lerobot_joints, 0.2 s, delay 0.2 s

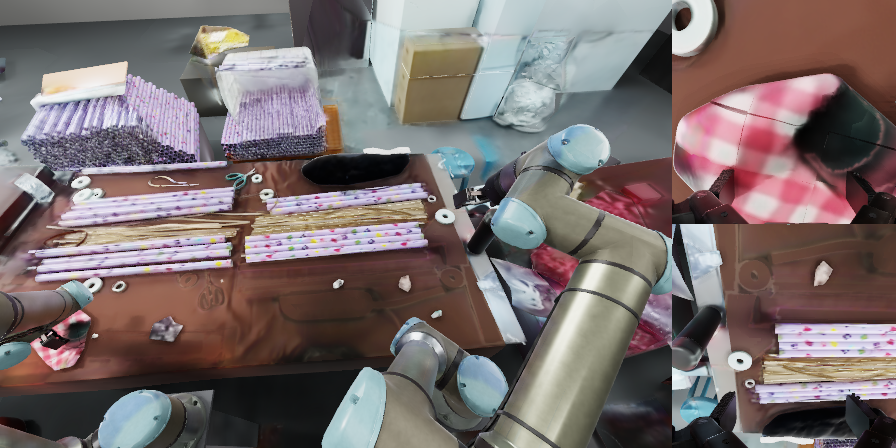R joints 46 -127 111 -94 -71 -41, 372 -438 409, 45 2 -89, -2 100 2, 88. L joints 132 -74 126 -154 -89 -94, 284 825 24, 13 14 -98, -67 -71 -19, 87. Camera -86 -55 955, 62 -4 -79, -9 -100 -1
{"right_j1.pos": 45.8, "right_j2.pos": -126.5, "right_j3.pos": 111.3, "right_j4.pos": -94.5, "right_j5.pos": -70.8, "right_j6.pos": -40.9, "right_grip.pos": 100, "left_j1.pos": 132.0, "left_j2.pos": -73.5, "left_j3.pos": 126.2, "left_j4.pos": -154.3, "left_j5.pos": -89.2, "left_j6.pos": -94.1, "left_grip.pos": 100}

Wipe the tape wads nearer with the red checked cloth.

{"right_j1.pos": 45.8, "right_j2.pos": -126.5, "right_j3.pos": 111.3, "right_j4.pos": -94.5, "right_j5.pos": -70.8, "right_j6.pos": -40.9, "right_grip.pos": 100, "left_j1.pos": 123.1, "left_j2.pos": -80.0, "left_j3.pos": 135.1, "left_j4.pos": -156.0, "left_j5.pos": -86.6, "left_j6.pos": -106.5, "left_grip.pos": 100}
